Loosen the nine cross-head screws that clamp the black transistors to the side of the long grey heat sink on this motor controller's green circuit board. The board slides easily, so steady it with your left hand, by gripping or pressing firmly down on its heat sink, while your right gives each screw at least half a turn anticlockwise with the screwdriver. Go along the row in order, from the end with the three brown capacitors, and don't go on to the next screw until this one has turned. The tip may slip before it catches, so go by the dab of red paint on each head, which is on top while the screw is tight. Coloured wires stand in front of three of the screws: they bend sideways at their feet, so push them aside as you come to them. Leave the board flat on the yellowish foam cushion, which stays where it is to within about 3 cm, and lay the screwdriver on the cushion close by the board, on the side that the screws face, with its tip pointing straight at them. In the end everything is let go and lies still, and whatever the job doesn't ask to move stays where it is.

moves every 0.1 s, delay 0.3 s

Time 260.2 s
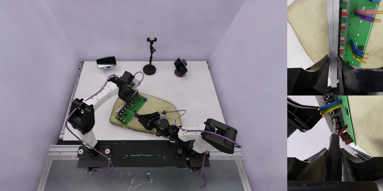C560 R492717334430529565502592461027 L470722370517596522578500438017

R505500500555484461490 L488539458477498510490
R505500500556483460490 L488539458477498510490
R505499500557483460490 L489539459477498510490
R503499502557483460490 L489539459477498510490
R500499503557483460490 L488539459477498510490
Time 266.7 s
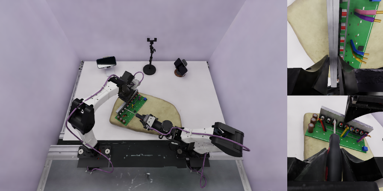C560 R497714334417513555551477583027 L470722370517596522578500438017

R507512499444517537490 L488539458477498510490
R507512499444517537490 L488539458477498510490
R507511500443517538490 L488539458477498510490
R507513500443517537490 L488539458477498510490
R508514500443518537490 L488539458477498510490
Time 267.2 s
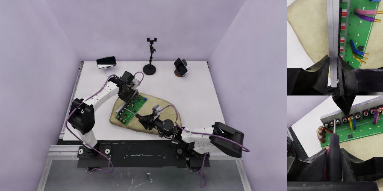C560 R496714333422513561558549565027 L470722370517596522578500438017

R508516500442518536490 L489539459477498510490
R509518501442517535490 L489540459477498510490
R509520501442517534490 L489539459477498510490
R508521502450514528490 L488539458477498510490
R507522503458512522490 L488539458477498510490
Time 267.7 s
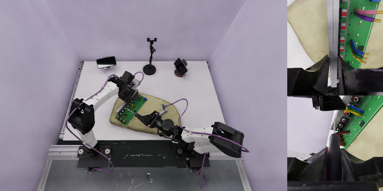C560 R494711332426516565527596507027 L470722370517596522578500438017

R506523505472509512490 L488539458477498510490
R504521504482506505490 L488539458477498510490
R503519504490504500490 L488539459477498510490
R502515504495503498490 L488539459477498510490
R500513505497502498490 L489539459477498510490
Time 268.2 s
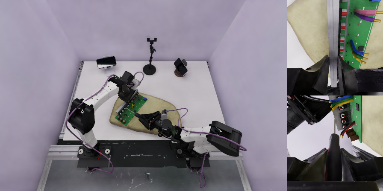C560 R493712332428524565497593463027 L470722370517596522578500438017

R499510506498502498490 L488539458477498510490
R498505507 L488539458477498510490
R500500500500500500490 L488539458477498510490
L489539458477498510490
R501500500 L489539458477498510490
